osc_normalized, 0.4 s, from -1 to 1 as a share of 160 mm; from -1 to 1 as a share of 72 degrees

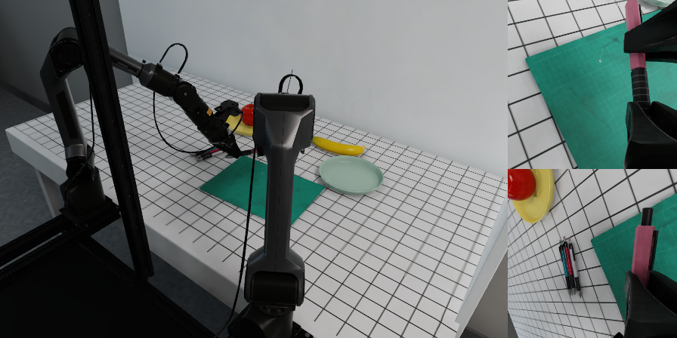R 381 32 104, 34 54 -77, -34 -69 -64, 13. L 318 68 108, 44 -41 -80, -39 -89 24, 13. Camera -351 -530 668, 64 51 -56, 63 -78 1

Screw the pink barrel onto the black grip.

[-0.003, 0.001, 0.021, -0.077, 0.006, -0.014, 1.00, -0.001, 0.004, -0.006, 0.206, -0.123, -0.018, 1.00]
